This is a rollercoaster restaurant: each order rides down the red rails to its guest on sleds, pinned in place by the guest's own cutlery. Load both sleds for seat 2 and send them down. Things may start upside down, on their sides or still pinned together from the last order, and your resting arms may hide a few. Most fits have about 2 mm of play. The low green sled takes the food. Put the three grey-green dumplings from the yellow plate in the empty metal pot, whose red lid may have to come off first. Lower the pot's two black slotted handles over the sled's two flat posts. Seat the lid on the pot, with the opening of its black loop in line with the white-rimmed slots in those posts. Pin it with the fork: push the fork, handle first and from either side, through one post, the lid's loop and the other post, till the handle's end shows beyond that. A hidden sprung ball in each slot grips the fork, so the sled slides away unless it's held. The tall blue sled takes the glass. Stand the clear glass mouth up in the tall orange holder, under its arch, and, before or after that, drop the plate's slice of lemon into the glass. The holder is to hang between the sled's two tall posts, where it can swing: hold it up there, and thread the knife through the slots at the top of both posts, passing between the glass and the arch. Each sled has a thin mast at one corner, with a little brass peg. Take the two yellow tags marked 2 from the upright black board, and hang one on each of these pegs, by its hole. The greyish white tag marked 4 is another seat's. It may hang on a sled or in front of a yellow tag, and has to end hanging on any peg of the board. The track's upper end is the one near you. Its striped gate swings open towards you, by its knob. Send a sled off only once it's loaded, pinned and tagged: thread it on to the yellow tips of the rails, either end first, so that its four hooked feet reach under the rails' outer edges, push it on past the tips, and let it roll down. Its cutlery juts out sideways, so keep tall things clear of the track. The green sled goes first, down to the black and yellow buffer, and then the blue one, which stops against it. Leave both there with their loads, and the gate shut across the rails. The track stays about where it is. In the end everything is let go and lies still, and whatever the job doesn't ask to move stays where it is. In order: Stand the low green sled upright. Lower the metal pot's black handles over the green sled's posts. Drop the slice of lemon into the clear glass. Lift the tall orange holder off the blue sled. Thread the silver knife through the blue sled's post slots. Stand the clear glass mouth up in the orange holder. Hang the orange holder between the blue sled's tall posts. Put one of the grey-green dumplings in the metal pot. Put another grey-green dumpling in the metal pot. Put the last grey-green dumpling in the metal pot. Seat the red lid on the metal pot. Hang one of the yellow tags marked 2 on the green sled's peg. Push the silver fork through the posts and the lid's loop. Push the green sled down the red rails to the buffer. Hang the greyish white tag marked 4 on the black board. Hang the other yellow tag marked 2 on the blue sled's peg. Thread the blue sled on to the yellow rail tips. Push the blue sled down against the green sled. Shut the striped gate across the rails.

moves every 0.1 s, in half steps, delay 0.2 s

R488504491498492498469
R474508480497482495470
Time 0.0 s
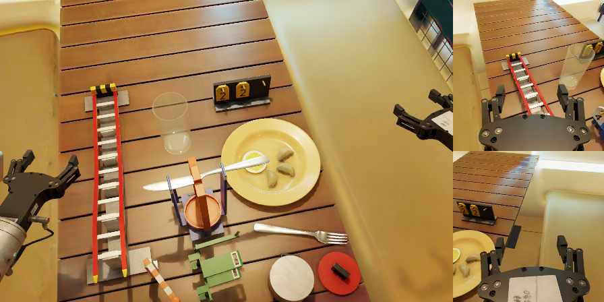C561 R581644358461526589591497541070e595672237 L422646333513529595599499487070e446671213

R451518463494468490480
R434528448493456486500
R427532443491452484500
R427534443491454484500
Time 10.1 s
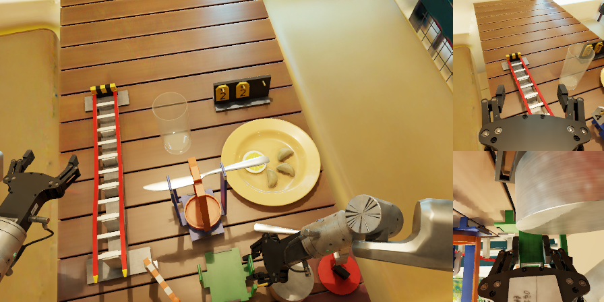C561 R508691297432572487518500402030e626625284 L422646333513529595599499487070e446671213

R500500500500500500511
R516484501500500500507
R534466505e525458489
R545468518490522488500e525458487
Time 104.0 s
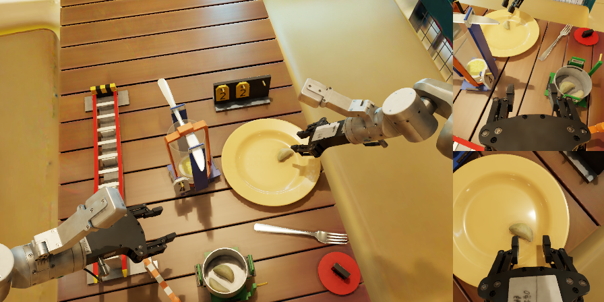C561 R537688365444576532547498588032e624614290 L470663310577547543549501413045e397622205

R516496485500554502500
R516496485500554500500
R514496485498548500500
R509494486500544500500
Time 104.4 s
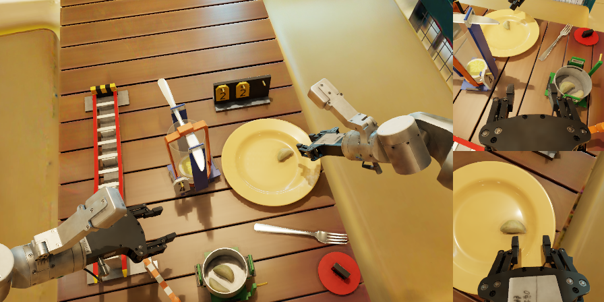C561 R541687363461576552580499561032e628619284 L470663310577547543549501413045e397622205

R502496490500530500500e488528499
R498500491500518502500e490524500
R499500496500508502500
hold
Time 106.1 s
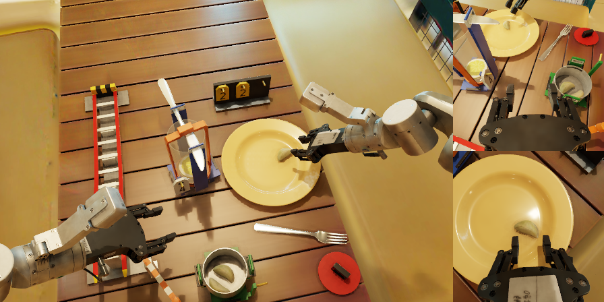C561 R536689362443576530546500589032e625618287 L470663310577547543549501413045e397622205

R486506517502442498500
R488506516502448498500
R488506518502454498500
R493504513500468498500
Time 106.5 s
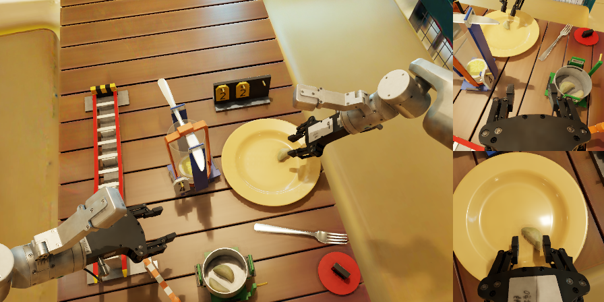C561 R533690363435576503505500600032e615618296 L470663310577547543549501413045e397622205

R495502513500482498500
R500502508502492498500
R501502504
hold
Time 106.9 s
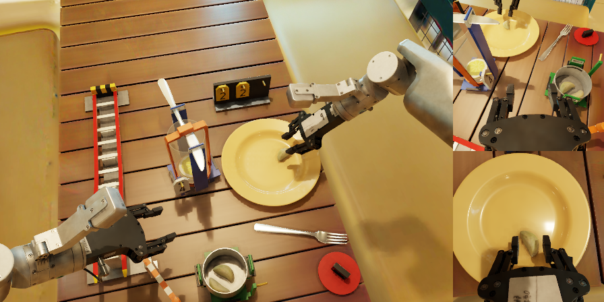C561 R531691365436576490483500599032e604619302 L470663310577547543549501413045e397622205

hold
R503500503
R503500503
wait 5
R504498499500510500500
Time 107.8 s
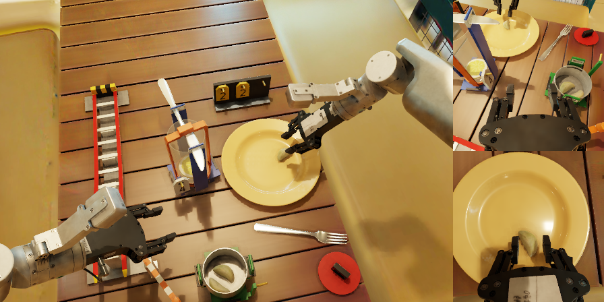C561 R531691365436576490483499599032e604618302 L470663310577547543549501413045e397622205

R507498497500520500500
R512494492498538500500
R515494489498554502500
R518494483500558502500
R519496480498556502500
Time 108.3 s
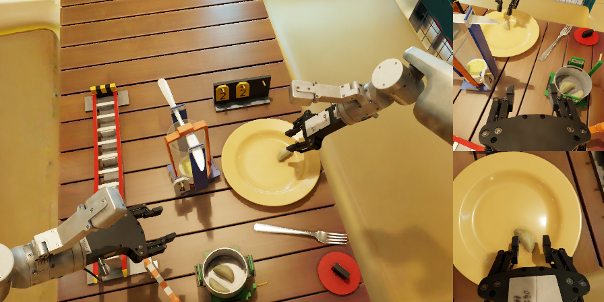C561 R533690366436577505506498600032e612618298 L470663310577547543549501413045e397622205

R515494479498556502500
R516494481498556500500
R513496480498554502500
R512496482500552502500e514544462
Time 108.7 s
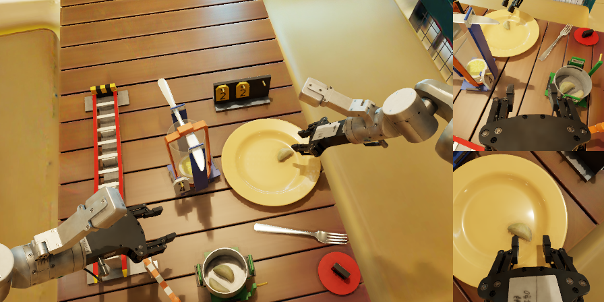C561 R537688365444577532549498587032e625620287 L470663310577547543549501413045e397622205

R512498482498550500500e505550468
R509498479498550502500
R504496482499548504500
R503498484499546504500
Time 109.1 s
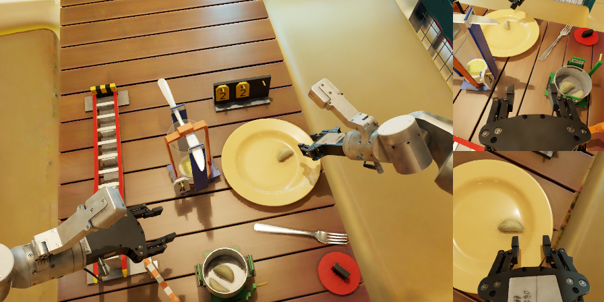C561 R542687363462577552579498561032e628627281 L470663310577547543549501413045e397622205

R501498488498532502500
R494500489498516502500
R495498497500508502500
R495502497
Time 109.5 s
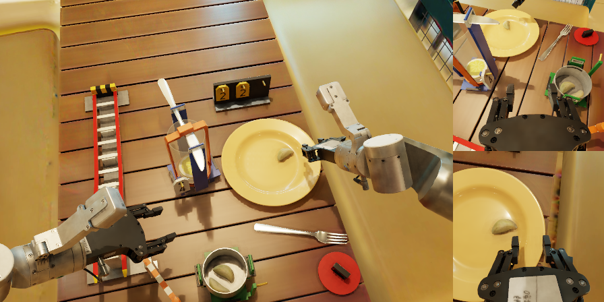C561 R544686361478577560593498536032e625633280 L470663310577547543549501413045e397622205

R495500497
R495500497
R497500497
R497502497
R497502497
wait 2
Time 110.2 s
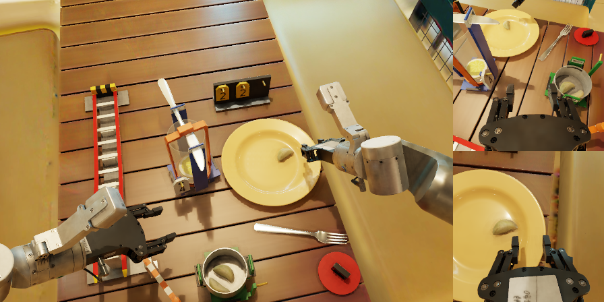C561 R543686361479577561594499534032e625634280 L470663310577547543549501413045e397622205

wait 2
R496500501500490500500
R493502503500480500500
R498504510500464498500
R495506511500450498500
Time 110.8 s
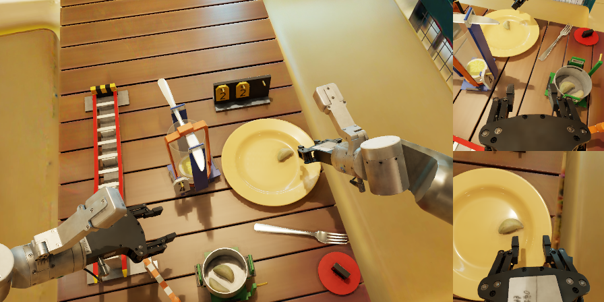C561 R541686360475577559592500539032e625633280 L470663310577547543549501413045e397622205

R499506512500450498500
R499506512500452498500
R497506514501450496500
R497506516503450497500
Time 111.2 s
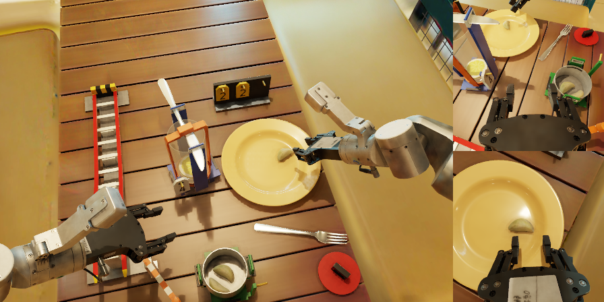C561 R538687361455576546572501569032e627628281 L470663310577547543549501413045e397622205

R492504517502446498500e476486534
R491506514500442498500
R488506516500442500500
R488506518500442498500
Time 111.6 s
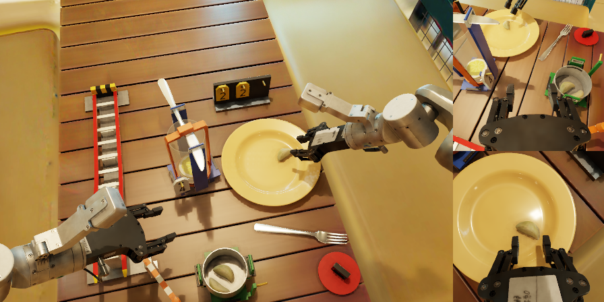C561 R536689362440576525538499593032e624624287 L470663310577547543549501413045e397622205

R490506518500448498500
R488504518502452498500
R493506515502466498500
R495504513500480498500
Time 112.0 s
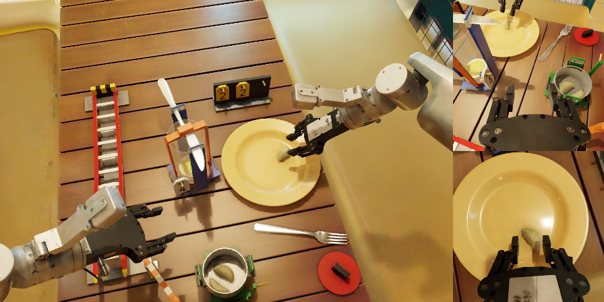C561 R533690364435576498496500600032e612622297 L470663310577547543549501413045e397622205

R500502508500492498500
R503500507
R503500503
R503500503
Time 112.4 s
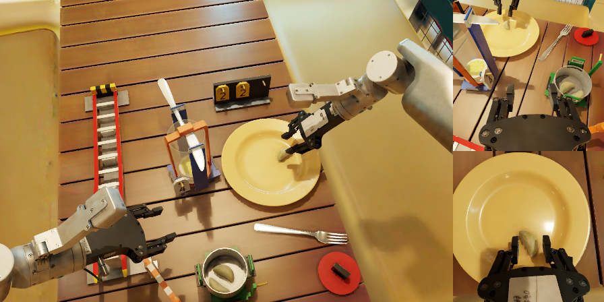C561 R531691365436576489483499598032e603622302 L470663310577547543549501413045e397622205

R503500503
R503500503
R503498503
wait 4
R496516499500492500510
R493528496500486500510
R487530495498486500507
R491524494498490500500
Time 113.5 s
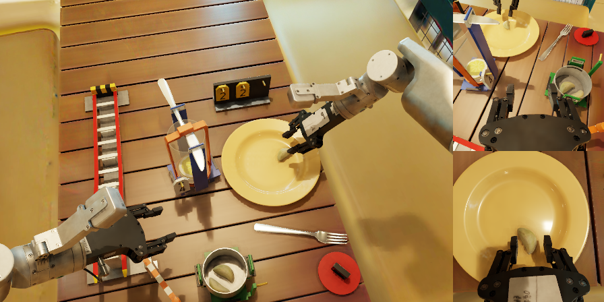C561 R532692366437576488479498598037e601622302 L470663310577547543549501413045e397622205

R495520497
R497518497
R497518495
R497516495e489496506
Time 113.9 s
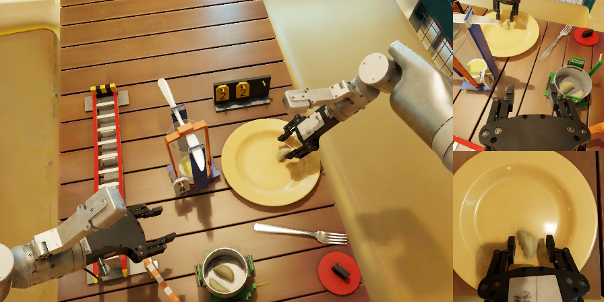C561 R531696365438576484474499597041e595624304 L470663310577547543549501413045e397622205

R497518497e487494505
R500516498500496498500
R498508500
R496502499
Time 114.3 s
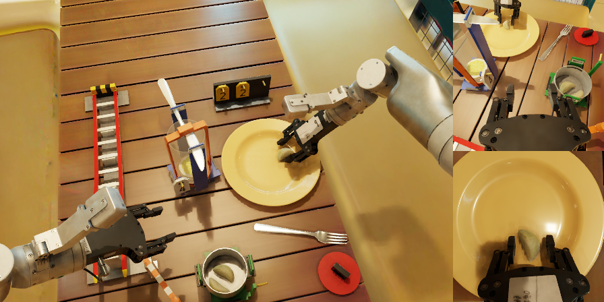C561 R531699365438576484474499596041e594624305 L470663310577547543549501413045e397622205

R497502497
R497502497
R497502497
R497502497
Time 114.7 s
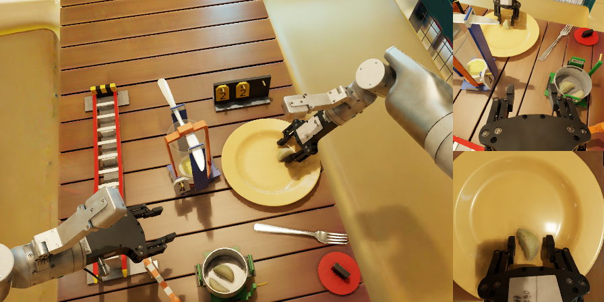C561 R531700365438577483473499596041e592624305 L470663310577547543549501413045e397622205

R497502497
hold
hold
hold
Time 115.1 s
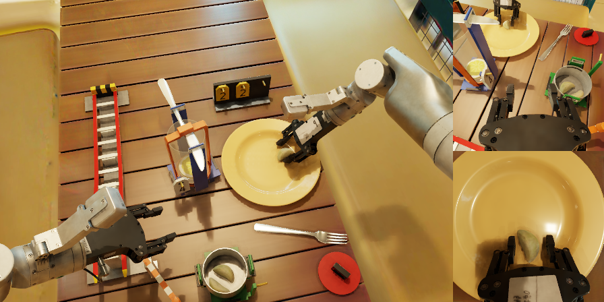C561 R530700365438576483473499596041e592624305 L470663310577547543549501413045e397622205

R500500500500500500470
R500500498500500500470
R500500500500500500481
R502500500500502500488
R502500500500502500488
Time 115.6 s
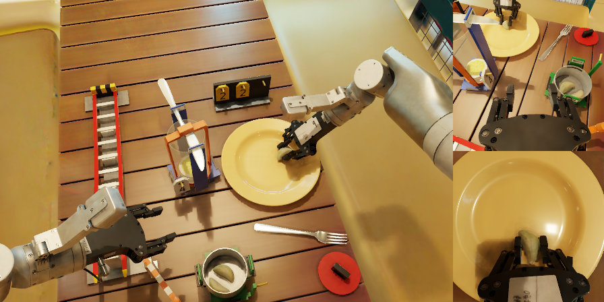C561 R530700365438576483472499596025e592624305 L470663310577547543549501413045e397622205

R502500500500500500488
hold
hold
hold
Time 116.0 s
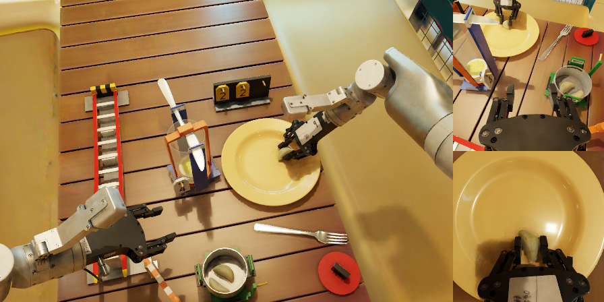C561 R530700365438576483473499596025e593624305 L470663310577547543549501413045e397622205

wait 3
R498488500
R498476500
R493454484500504500490
R487440468500510498490
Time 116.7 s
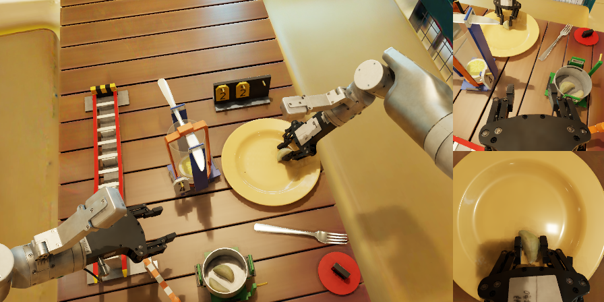C561 R530699364438576482473500596025e594623305 L470663310577547543549501413045e397622205

R470446440500516498490
R458458421500520498490
R452470403499522496490
R448474400499524494490
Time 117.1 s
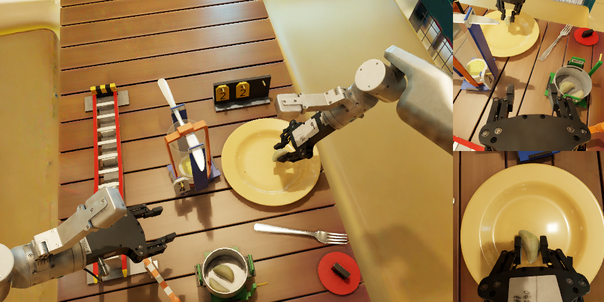C561 R525690356438578489484500599025e607618301 L470663310577547543549501413045e397622205

R445476396499526494490
R445476396499526494490
R451478399499526494490
R451478405497524493490
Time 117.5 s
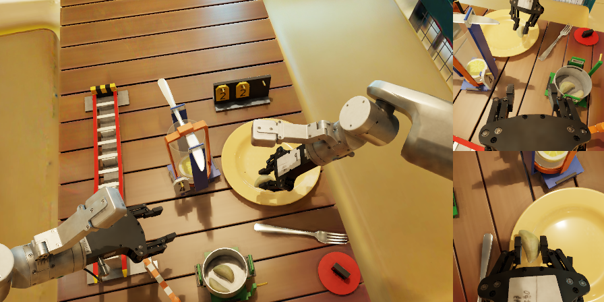C561 R515685338441581502505501600024e617619294 L470663310577547543549501413045e397622205

R457482415497522493490
R458482421499520496490
R463484426498518498490
R465486429497516497490
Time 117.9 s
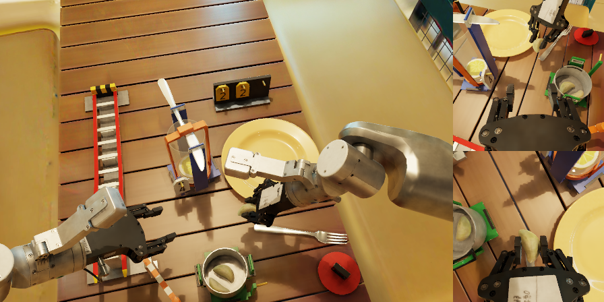C561 R506682321448585513525500597024e616627292 L470663310577547543549501413045e397622205

R465488429497518497490e458524513
R467486427499522496490e454494531
R469498426500522492490
R470508424500520492490
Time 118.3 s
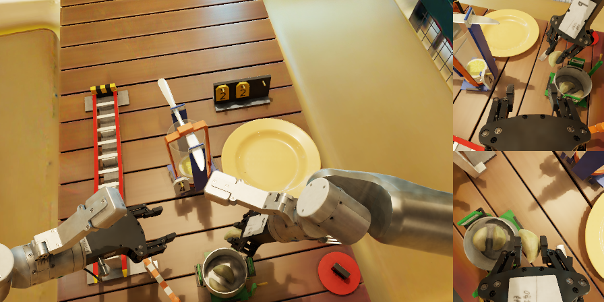C561 R500679308453586519539502592024e608638292 L470663310577547543549501413045e397622205

R474528441501514496490e450498524
R479542456500510498490e466496517
R494544482
R497538493
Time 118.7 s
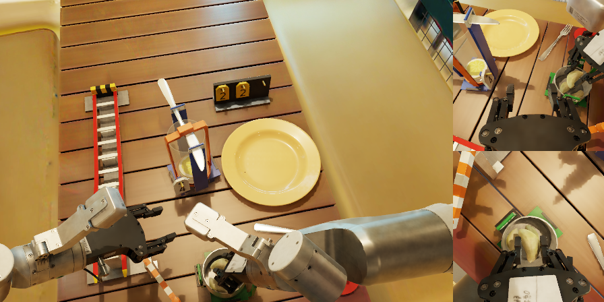C561 R494683295459588525552500585024e598638297 L470663310577547543549501413045e397622205

R500522500e501490506
R502510498e500484510
R503500507
hold
